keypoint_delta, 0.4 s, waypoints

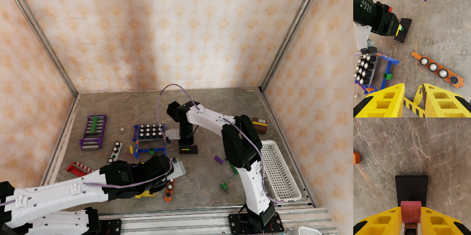R 53 777 457, 1 100 -2, -2 2 100, 19. L -33 651 276, 36 76 54, 36 42 -83, 21. Camera 833, 1 78 62, 100 -2 0

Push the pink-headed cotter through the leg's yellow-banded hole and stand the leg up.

R500498501499500519500499481 L494499501492507495486504502
